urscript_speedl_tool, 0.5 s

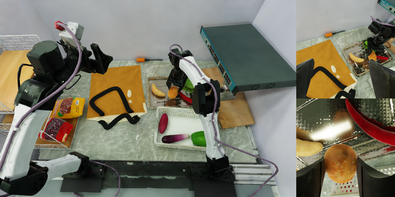R 139 814 593, 4 99 12, 91 2 -41, 46. L -185 423 465, 43 13 89, 90 -12 -42, 88. Camera 888, -2 84 55, 100 2 0

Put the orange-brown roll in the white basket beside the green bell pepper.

speedl(in_tool([-0.063, 0.030, -0.046, 0.03, -0.05, -1.22]), a=5) # right
rq_move(156) # right
speedl(in_tool([0.000, 0.000, 0.000, 0.00, 0.00, 0.00]), a=5) # left
rq_move(0) # left
